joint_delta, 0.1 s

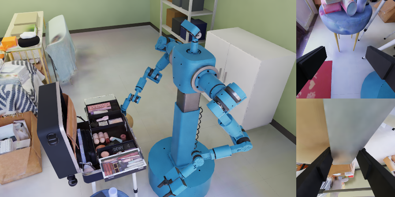R joints 113 -62 23 72 11 -47 72, 448 -430 -89, 42 -3 -91, 16 99 5, 42. L joints -50 -92 104 -116 26 32 -20, 331 409 14, 74 -1 -67, -2 -100 0, 72. Torso joints 144. Base. Camera 668 1195 1284, -25 -79 -56, -95 30 0

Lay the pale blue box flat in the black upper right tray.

R487550500596520482461494 B500500499
